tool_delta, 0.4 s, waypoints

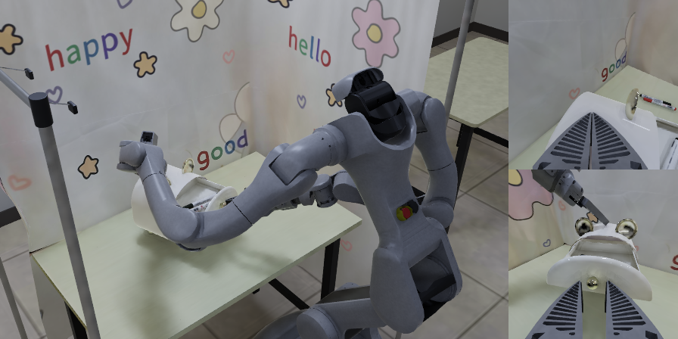R -86 1143 1460, -86 42 29, 32 0 95, 40. L -311 1082 1581, 9 65 75, 99 1 -12, 0. Camera 1332, 0 56 83, 100 0 0

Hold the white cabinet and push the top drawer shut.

R524512552506500496501 L500500500500500500500
